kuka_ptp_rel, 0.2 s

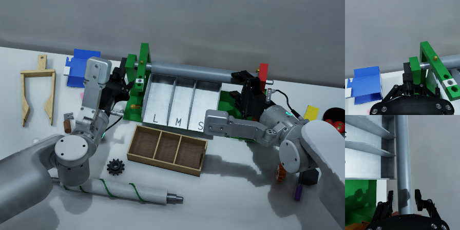R joints 72 30 -85 -65 2 5 15, 693 -62 142, 74 50 -45, 50 3 87, 37. L joints -70 40 94 -78 -85 -9 31, 692 198 133, 96 -9 -25, -10 -100 0, 0. Camera 103 -15 1043, 48 8 -87, 15 -99 0

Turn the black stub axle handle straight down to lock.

R: GRIP(37.0)
L: PTP_REL {A1 -0.04, A2 -0.05, A3 0.01, A4 0.04, A5 -0.02, A6 0.01, A7 0.01}
